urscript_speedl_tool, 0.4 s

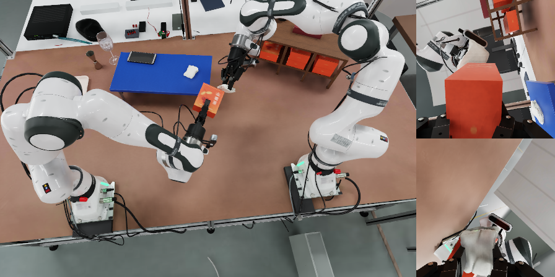R 65 851 661, -32 39 -86, 57 -65 -51, 37. L -26 866 580, 32 -7 94, -21 97 15, 50. Camera 1136, -2 90 43, 100 2 0

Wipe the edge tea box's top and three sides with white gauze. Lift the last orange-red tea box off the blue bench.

speedl(in_tool([-0.187, -0.061, -0.008, 0.61, 0.54, -0.64]), a=5) # right
rq_move(255) # right
speedl(in_tool([-0.155, 0.044, 0.032, -0.26, -0.06, -1.12]), a=5) # left
rq_move(225) # left
